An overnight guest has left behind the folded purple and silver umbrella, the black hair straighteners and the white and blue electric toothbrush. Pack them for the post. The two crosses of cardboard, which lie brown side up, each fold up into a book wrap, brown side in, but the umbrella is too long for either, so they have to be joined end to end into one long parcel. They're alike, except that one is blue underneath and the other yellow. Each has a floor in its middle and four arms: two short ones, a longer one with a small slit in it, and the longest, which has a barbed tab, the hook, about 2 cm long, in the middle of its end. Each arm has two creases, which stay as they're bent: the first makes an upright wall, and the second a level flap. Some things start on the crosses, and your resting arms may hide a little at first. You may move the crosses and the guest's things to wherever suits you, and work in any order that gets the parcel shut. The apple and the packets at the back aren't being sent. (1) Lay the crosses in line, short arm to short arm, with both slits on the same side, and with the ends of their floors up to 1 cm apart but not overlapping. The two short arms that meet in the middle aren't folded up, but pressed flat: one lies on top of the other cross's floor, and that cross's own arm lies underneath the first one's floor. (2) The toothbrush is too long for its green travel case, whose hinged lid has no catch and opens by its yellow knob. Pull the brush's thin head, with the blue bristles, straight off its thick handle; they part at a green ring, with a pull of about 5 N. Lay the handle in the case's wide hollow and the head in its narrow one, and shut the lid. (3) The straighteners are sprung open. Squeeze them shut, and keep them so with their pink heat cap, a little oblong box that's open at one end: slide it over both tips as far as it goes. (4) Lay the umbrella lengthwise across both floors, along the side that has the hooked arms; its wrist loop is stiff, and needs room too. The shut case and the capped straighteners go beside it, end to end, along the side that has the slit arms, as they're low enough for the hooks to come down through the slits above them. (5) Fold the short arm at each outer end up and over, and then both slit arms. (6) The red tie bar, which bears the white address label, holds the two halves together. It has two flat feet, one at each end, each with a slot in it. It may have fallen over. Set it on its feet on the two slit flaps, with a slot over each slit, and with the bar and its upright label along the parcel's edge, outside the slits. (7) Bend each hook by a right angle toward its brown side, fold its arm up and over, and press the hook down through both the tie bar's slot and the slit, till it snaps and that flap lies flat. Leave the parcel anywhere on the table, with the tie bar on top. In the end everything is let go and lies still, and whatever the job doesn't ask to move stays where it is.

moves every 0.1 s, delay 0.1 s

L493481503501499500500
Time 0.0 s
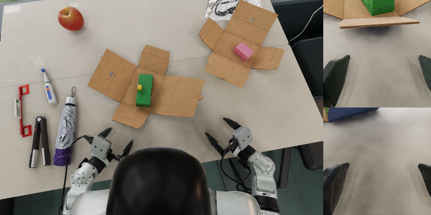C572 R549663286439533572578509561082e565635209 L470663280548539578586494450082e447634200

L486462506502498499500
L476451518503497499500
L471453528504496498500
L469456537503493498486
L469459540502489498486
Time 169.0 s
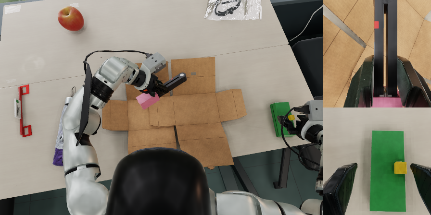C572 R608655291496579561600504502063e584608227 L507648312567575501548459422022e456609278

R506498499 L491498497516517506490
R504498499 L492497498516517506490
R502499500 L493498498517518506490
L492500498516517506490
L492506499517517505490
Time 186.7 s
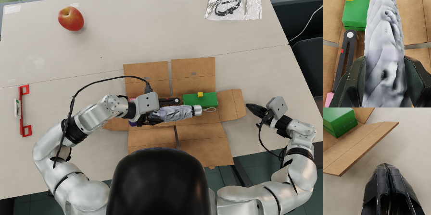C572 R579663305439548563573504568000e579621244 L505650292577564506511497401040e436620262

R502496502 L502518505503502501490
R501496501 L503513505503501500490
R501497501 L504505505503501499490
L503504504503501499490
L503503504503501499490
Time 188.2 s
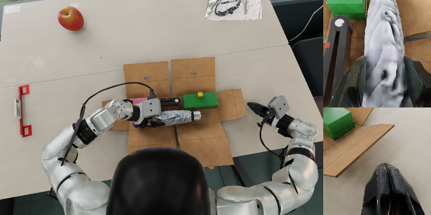C572 R579661306440547564574502568000e579621244 L506662293577563505508498400040e438625261

L501499503
L500499502
hold
hold
L500500501501500501516
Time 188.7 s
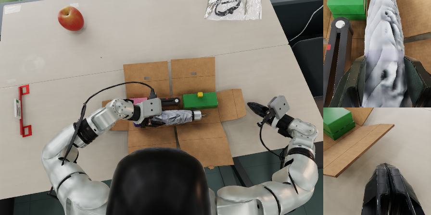C572 R579661306440547564574502568000e579621244 L507662293577564505508499400039e439625262

L500500501500500501516
L500500500500500500510
L501500498
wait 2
L499488498
L498476499
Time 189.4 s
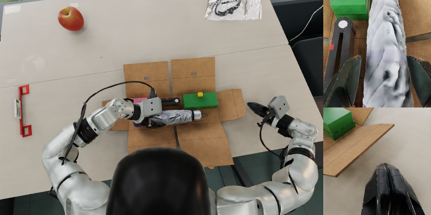C572 R579661306440547564574502568000e579621244 L506661294576564506508500400054e438625262

L497467500
L498465500
L490468499501497492500
L483470499503494485500
L479469500505493480500
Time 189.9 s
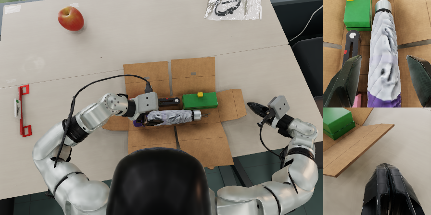C572 R579661306440547564574502568000e579621244 L503650293578561508510500401054e435620261

L482464501507493478500
L480464501508493478500
L478464501509493478500
L474465500509492478460
L470466501510491478460
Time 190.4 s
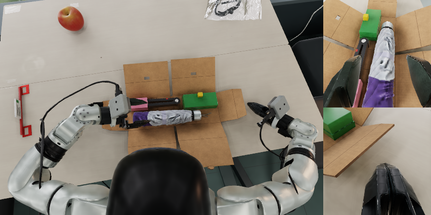C572 R579661306440547564574502568000e579621244 L493639292591535521523500403046e426619245

L465471499509491480461
L462474497509491482481
L468480498508493487500e500504476
L468490498507494492500e502506480
L465501496504494495500
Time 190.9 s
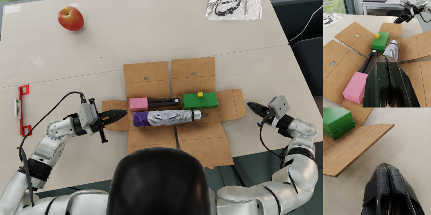C572 R579661306440547564574502567000e579621244 L479631290593508535535501406000e424618231

L461509493502493498500
L463516497500493501500
L466522501498494504500
L467528504496494506500
L471535505494494508500
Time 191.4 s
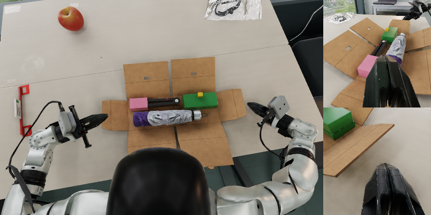C572 R579661306440547564574502567000e579621244 L464637289590507543543502410000e425621226

L474538507493494509500
L477538507492495510500
L483529503494496508500
L486525502494497507500
L489522503495497506500
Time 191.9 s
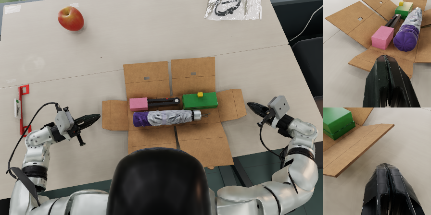C572 R579661306440547564574502567000e579621244 L455650292585521548549501413000e426625229

L489521504495497505500
L490519502495497505500
L491515501496498504500
L493513500496499504500
L494511500497499503500
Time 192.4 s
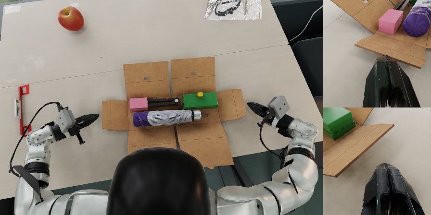C572 R579661306440547564574502567000e579621244 L451657295582528550552501414000e427627232

L494511500497498503500
L494511500497498503500
L494510500497499503500
L496507500498499502500
L497505499
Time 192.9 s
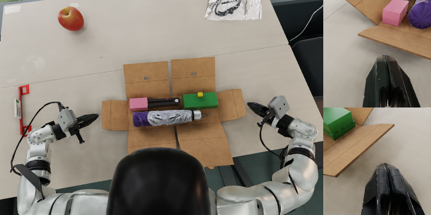C572 R579661306440547564574502567000e579621244 L450660296580533550553501415000e428628234

L498503498
L498503498
L498502498
L498502498
L498502498
L498501499
hold
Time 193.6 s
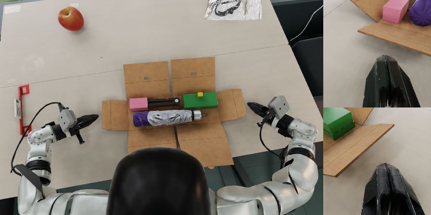C572 R579661306440547564574502567000e579621243 L449661295580533550553500415000e428628234

hold
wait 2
Re496512495
Re489524494
R502499500e483531499
R508496501501502498500e483524505
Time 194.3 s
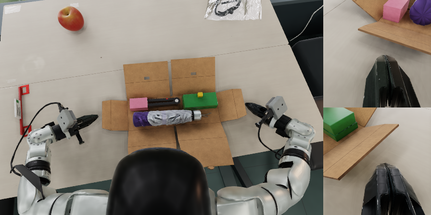C572 R578661306438545564573503568000e577625243 L449661295580534550553500415000e428628234

R507503497499503499500
R500510493496502502500
R493512493495499504500
R492510495496499504500
R495507496497500503500
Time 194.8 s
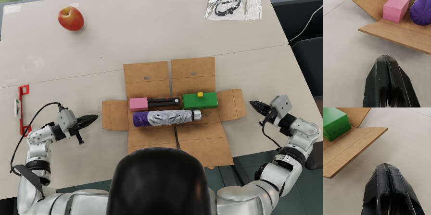C572 R580660306441546566574500567000e574630244 L449661295580534550553500415000e428628234

R498504498
hold
hold
hold
hold
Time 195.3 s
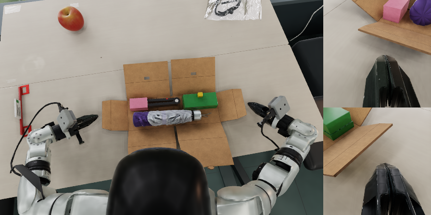C572 R580661306440547565575502566000e573631243 L449661295580534550553500415000e428628234

hold
hold
R494501500 L506501501
R489501500500500499500 L512503502
R485501501 L517504503499499500500
R484499503500500499500 L518505503
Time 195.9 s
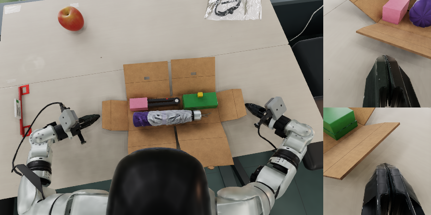C572 R578662305440547565574503567000e572633242 L450661295580533550553500415000e428628233

R486491502 L516495501
R489482501 L514485501500500501500
R488476500e508495487 L514478501500500501500
R487474501501500500500e509493488 L515473504501500501500
R482475500 L518474505
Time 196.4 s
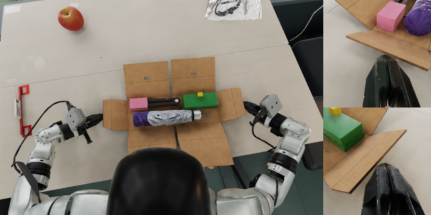C572 R572657305442549565575502566000e572635236 L457658295578537550554499416000e426623231

R479477501 L519475505500500501500
R479480499500500501500 L521478504
R480481499 L522480504500500501500
R479484498500500500500 L524483504
R478486499 L525485504500500501500
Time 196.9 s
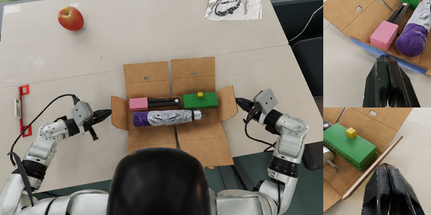C572 R563649305441550564574502567000e573634233 L465650296577540549554499416000e423617231

R476491498499500500500 L526488504500500502500
R474494497 L527491503499500503500
R474501497498500500500 L526501502497500504500
R477505498 L522506501497500504500
R483507498 L516509500497500504500
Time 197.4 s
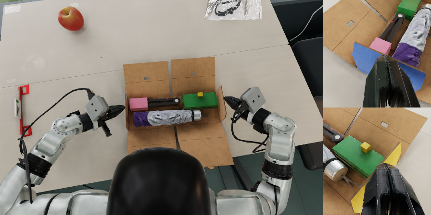C572 R553646305442551564575501566000e572635233 L476646298576544549554500416000e423615235

R489509499 L511511498497500503500
R493511499499500499500 L508512498498500503500
R495511499 L507512499498500503500
R496511499 L506511499499501503500
R497511499 L505510499499501503500
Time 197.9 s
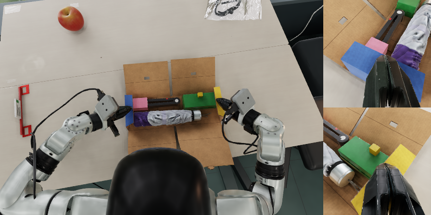C572 R548649305442551563574501567000e570637233 L480650298574548548555499416000e424617238

R498509499 L504507499
R499509499 L502507500
R501510499 L501508500
R502509499 L501506500
R502507499 L500504500
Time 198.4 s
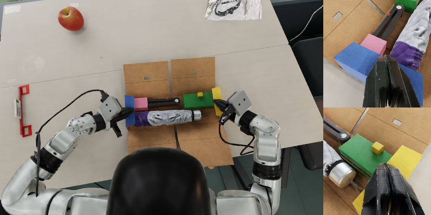C572 R547651305441551563574500568000e569638232 L481652298573549547554499416000e425619239

R502506499 L500503500
R502506499497501500500 L500502500
R502506499497501500500 L500502500
R502505499 L500502500
R503503499 L500502500
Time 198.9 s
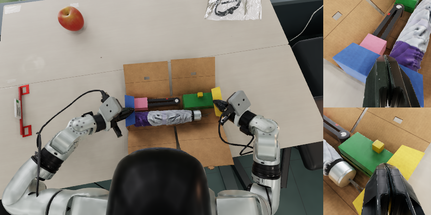C572 R547652305441551563574501568000e569638232 L481653298573549547554499416000e425619239

R502502499
R502502500
R502501500
hold
hold
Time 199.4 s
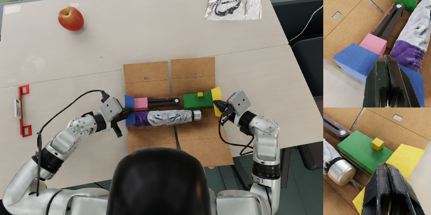C572 R547653305442552562574502567000e569638232 L481653298573549547554500416000e425619239

hold
R502492499 L498492499
R503483497 L497484498
R502475496 L496476498
R498470497503498501500 L499469500502500497500
R503476512500501504540 L495473512501497493540
R508482527498503508540 L491479524501495489540
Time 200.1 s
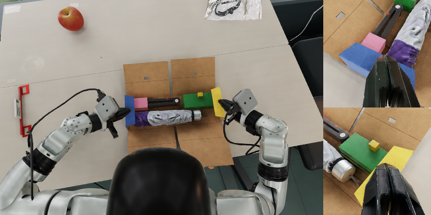C572 R550647304444554563576502565006e571635234 L479648297572552546555499416006e424615238

R513488535495505510540 L486484533500492487540
R511496535493506512526 L485489534499491486526
R509499537493507513513 L484491534497491486513
R506501532494506512500 L486493529498492488500
R502506533494506513500 L486496530497490487500
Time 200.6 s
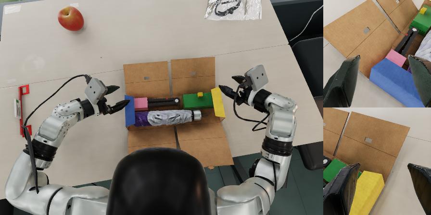C572 R556643319443551565581518556057e571631248 L474644310574541553562486423058e426619243

R498508536494507515500 L487497533496489485500
R497506526496505511500 L490496526498492489500
R494511524496506511500 L491501524497491489500
R488513526497507513500 L493503526496489488500
R488507522499505510500 L495500521498492490500
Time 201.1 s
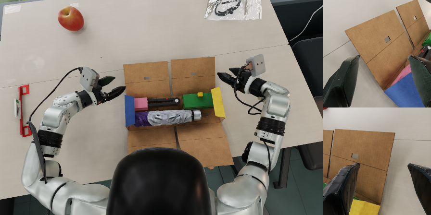C572 R555648331441546566580540544057e567628258 L470646321573534560568468434058e430624249

R490507518499505509500 L495501518498492491500
R489506518500505509500 L497502517498492491500
R486507519500505510500 L500501518499492491500
R489504516501504507500 L498499515500493493500
R492498511502501504500 L499499513500494494500
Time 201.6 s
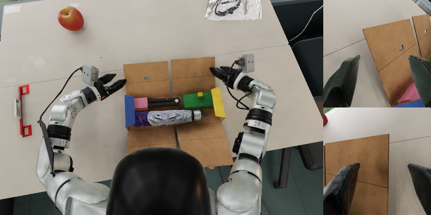C572 R551656337441541570577554534057e561627264 L469651327569531565571455446058e434628254

R494493507504499501500 L500498512500495494500
R495490506504499500500 L500497512501495494500
R494488506505498500500 L500496511501495495500
R494489505504498500500 L500495511501496495500
R494490505504498500500 L501494511502496495500
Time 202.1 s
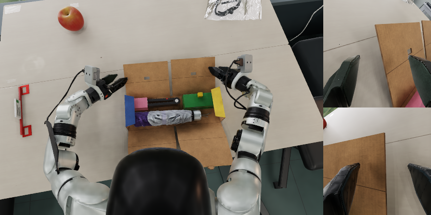C572 R551657338441540570577556532057e560627265 L469655330566530568572448453058e437630255

R495492504503499500500 L501496511501496495500
R496493503 L501494509502497497500
R497495502 L500491507503498498500
R498498501 L500489506504499498500
L501489505504499498500
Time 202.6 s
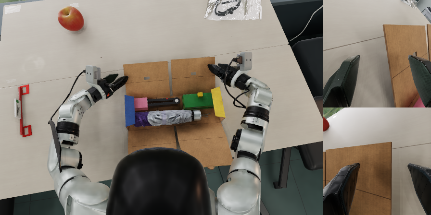C572 R550655339441538571577554535057e560627266 L469657332565530570572445458058e438631257

L501489505504500498500
L501488505504500499500
L501491504503500499500
L500494502
L500496502
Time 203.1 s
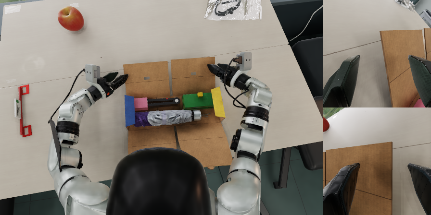C572 R550655339441538571576555534057e559627266 L470655333565527571571444457058e439631257

L500498501
hold
hold
hold
R495501503 L506500502
R489503506 L512501504
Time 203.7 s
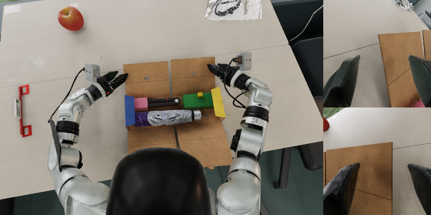C572 R549655340441538571576555534057e559626266 L470654333565527571571445456058e439631257

R486504509 L519501505
R486505509499499499500 L521502505
R487507508 L520503505
R487509507 L520503504
R492508504 L513503502
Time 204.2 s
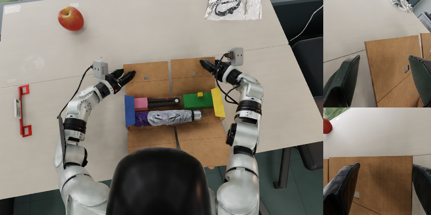C572 R542655344439537571575556536057e556624269 L477654336565526572571444456058e441632259

R498506501 L507502501
R500500494502496495500 L506495495502503505500
R498493488504491493500 L508490489504506509500
R498488483507485491500 L508488483506510514500
R500486482508482490500 L507489480506512516500
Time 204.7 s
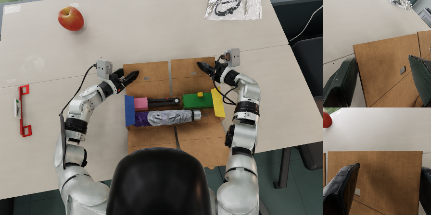C572 R541655342437538568576551541058e556625269 L479652334565528571573451453058e440631259

R502488481509481489500 L507490478507514517500
R502489480509480489500 L507492477507514517500
R503491479510480490500 L507493476506515514500
R503492478510480491500 L507493475505515511500
R504492478509482492500 L506494475503514508500
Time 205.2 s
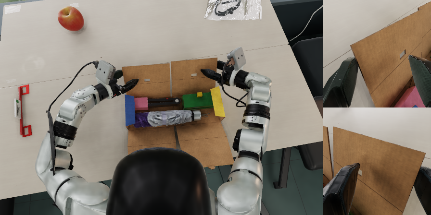C572 R542649334425539554566533567058e561625266 L479647326569537562572475435058e434626255

R503493477507484492500 L506495475503514507500
R503493477505486493500 L505496474502514506500
R503493477504486493500 L505496474502514505500
R502496485502491496500 L505497482501510503500
R502497486502492496500 L504498485502509503500
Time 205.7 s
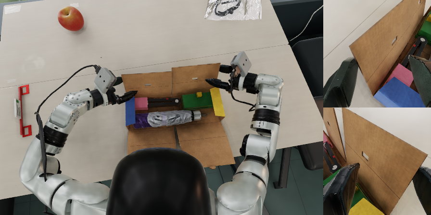C572 R544645326419543541552520583058e566625262 L480645316575543551561486422058e429621251

R503498485502492497500 L502498486503508503500
R504498484503492496500e512496491 L500498485503508503500
R502498489502495498500e511495493 L500498491502505502500
R501499491501496499500 L500498496
R500499492501495500500
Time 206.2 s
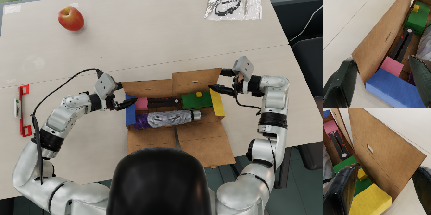C572 R545644321418546534545515588058e569624260 L481644310578545544553490416058e428619249

R502499490501495499500
R503499489501495499500
R504499490502496499500
R503499492501497499500
R503499495e507494496
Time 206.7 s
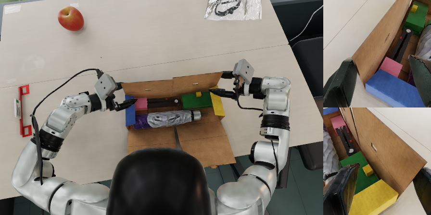C572 R544644318417547530539512591058e570623258 L481644310578545543552490415058e427619249

R503499497e506494497
R503500499
R502499500
R504499501
R504499501
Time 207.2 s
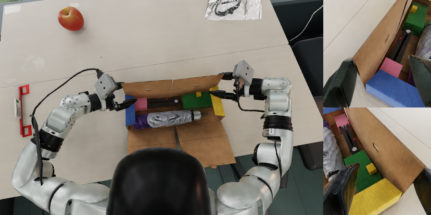C572 R544644316417548528537512592058e572622257 L481644310578544543552491415058e427619249

R503500501
hold
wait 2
R501489502496501495500 L499491503495497503500
R501478504492503490500 L499481507489495507500
R500473504488504487500 L499474507485493509500
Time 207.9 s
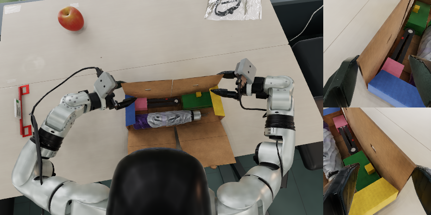C572 R545640317418550529539512591058e572620258 L481641311576547544554491416058e428618251

R499477502486505486500 L498478504482492510500
R500490500489504490500 L495494499485494507500
R502501499493503495500e501489502 L496504496490497503500
R492507497497501498500e502497498 L508508497495499501500
R480504498 L520504501
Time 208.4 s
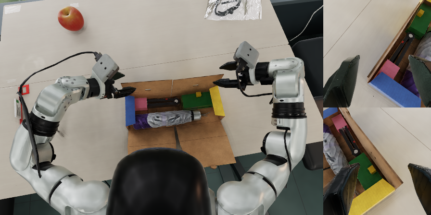C572 R545632318427564525546517587058e573611262 L480634314567561541562485423058e431611259

R472504496 L526504501
R473505497 L525504501
R482510498 L515509500
R492513500 L507512499
R499510494 L502509492
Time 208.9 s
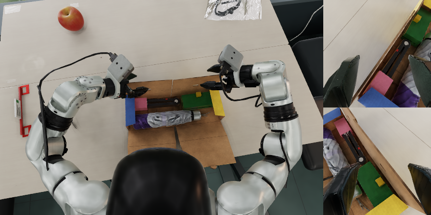C572 R536635317427564524545518587058e573613262 L489637314567562541562483423058e435614263

R501504487 L503503486
R501501482 L503499481
R501501482 L504499478
R501501482 L504500478
R501502482 L504501478
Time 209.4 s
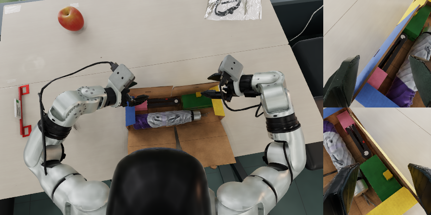C572 R537638311428565525546518587058e575616256 L489639308566562542563484424058e433617260

R501503483 L504502479
R501505484 L504504479
R501507485 L504507481
R501509486 L504509482
R501510487 L504511483
